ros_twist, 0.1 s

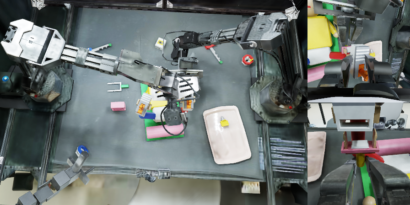R -40 -86 94, -98 -7 -17, -7 100 1, 11. L -51 -79 186, 6 -47 -88, 10 -87 48, 24. Camera -292 25 909, 28 0 -96, 5 -100 1

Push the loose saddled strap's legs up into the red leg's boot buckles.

right_twist: {linear: {x: -0.015, y: 0.000, z: 0.000}, angular: {x: 0.00, y: 0.00, z: 0.00}}
right_gripper: {position: 0.000}
left_twist: {linear: {x: 0.000, y: -0.002, z: -0.022}, angular: {x: -0.01, y: 0.01, z: -0.05}}
left_gripper: {position: 0.023}
